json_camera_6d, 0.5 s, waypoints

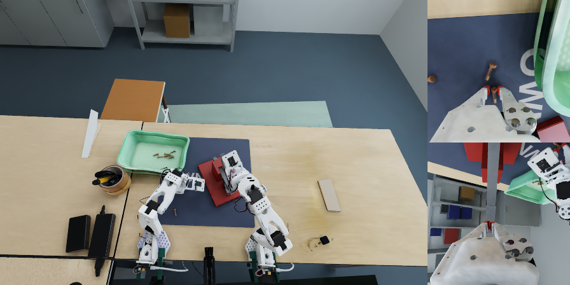R 39 88 732, -43 -37 82, -86 43 -26, 0. L -127 179 889, -2 49 87, 6 -87 49, 11. Camera 871, 2 -52 -85
{"right": {"position": [0.039, 0.088, 0.732], "rotation": [0.260, 0.821, 0.509, -0.863, 0.434, -0.258], "gripper": 0.000}, "left": {"position": [-0.127, 0.179, 0.889], "rotation": [-0.998, -0.066, 0.010, 0.063, -0.872, 0.486], "gripper": 0.011}}

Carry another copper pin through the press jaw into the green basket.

{"right": {"position": [0.039, 0.088, 0.733], "rotation": [0.260, 0.821, 0.509, -0.863, 0.434, -0.258], "gripper": 0.000}, "left": {"position": [-0.123, 0.174, 0.875], "rotation": [-0.998, -0.066, 0.010, 0.063, -0.872, 0.486], "gripper": 0.000}}
